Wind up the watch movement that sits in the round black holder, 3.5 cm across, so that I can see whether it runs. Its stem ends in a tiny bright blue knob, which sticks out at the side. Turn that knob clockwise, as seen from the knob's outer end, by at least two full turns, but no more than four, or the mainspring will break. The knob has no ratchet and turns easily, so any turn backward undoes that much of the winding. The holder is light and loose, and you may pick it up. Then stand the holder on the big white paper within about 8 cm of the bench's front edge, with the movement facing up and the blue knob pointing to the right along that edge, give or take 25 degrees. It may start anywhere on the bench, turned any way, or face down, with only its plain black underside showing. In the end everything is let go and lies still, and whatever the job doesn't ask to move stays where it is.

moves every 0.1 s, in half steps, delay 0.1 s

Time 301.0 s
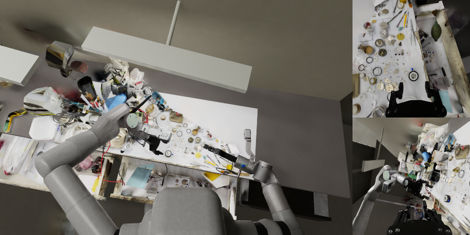C566 R533754330410499544510597523026e611743225 L486778334554582482468500405051e407686292

done
